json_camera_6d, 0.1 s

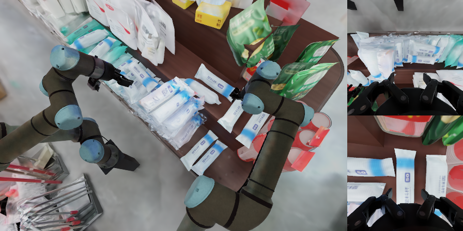R 358 -52 891, 4 36 93, 78 57 -26, 88. L -228 -183 795, 37 -2 93, -72 -63 28, 88. Camera 1188, -5 -36 -93
{"right": {"position": [0.358, -0.052, 0.891], "rotation": [0.625, -0.737, 0.259, 0.779, 0.570, -0.260], "gripper": 0.088}, "left": {"position": [-0.228, -0.183, 0.795], "rotation": [-0.582, 0.773, 0.252, -0.722, -0.634, 0.278], "gripper": 0.088}}

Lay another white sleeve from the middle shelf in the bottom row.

{"right": {"position": [0.361, -0.057, 0.907], "rotation": [0.617, -0.742, 0.261, 0.786, 0.563, -0.257], "gripper": 0.088}, "left": {"position": [-0.228, -0.183, 0.795], "rotation": [-0.582, 0.773, 0.252, -0.722, -0.634, 0.278], "gripper": 0.088}}
